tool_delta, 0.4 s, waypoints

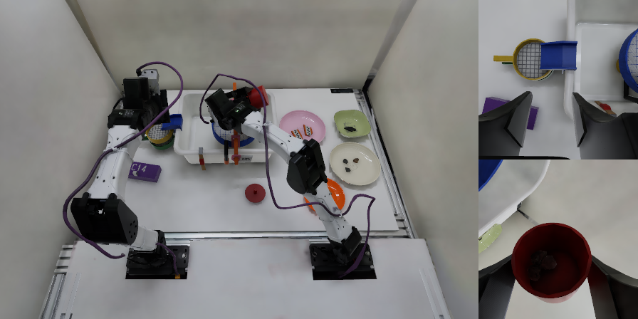R 49 730 699, 30 45 84, -37 -76 54, 74. L -266 689 596, -3 61 79, 100 -3 5, 46. Camera 959, 0 85 52, 100 0 0

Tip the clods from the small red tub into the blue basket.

R498524476492474465459 L500500500500500500501
